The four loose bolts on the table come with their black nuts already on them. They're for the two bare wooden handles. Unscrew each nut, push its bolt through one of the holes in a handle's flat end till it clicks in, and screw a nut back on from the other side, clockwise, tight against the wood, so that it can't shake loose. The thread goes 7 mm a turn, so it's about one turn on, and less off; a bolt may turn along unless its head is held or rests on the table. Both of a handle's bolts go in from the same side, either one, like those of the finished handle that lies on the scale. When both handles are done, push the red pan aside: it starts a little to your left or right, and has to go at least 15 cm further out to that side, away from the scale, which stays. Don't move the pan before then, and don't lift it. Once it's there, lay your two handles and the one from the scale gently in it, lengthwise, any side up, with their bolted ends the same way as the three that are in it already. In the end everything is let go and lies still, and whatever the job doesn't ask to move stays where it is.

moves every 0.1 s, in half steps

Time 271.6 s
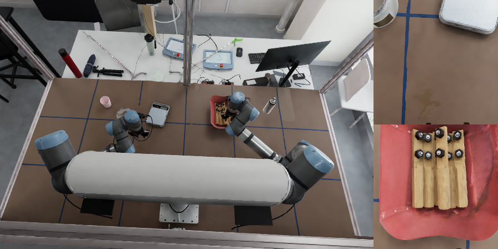C565 R580854422500600500600500500035 L424855387500600500600500500042

R504500496
hold
hold
hold
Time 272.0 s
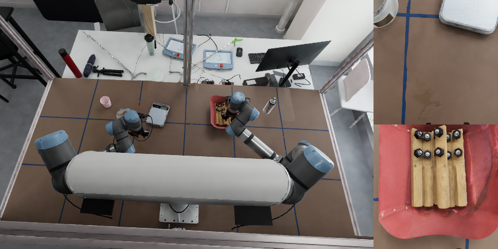C565 R580854422500600500600500500035 L424855387500600500600500500042

hold
hold
hold
hold
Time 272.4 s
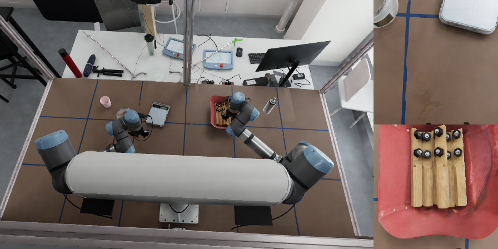C565 R580854421500600500600500500035 L424855387500600500600500500042

hold
hold
hold
hold
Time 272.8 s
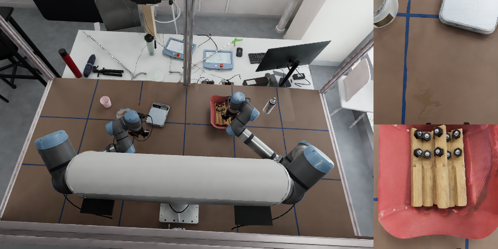C565 R580854422500600500600500500035 L424855387500600500600500500042

hold
hold
hold
hold
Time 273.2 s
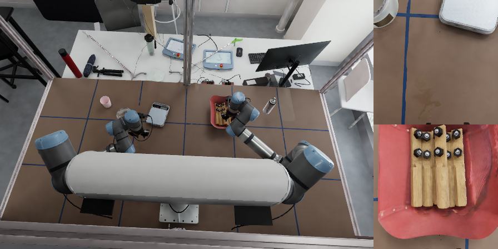C565 R580854422500600500600500500035 L424855387500600500600500500042

done
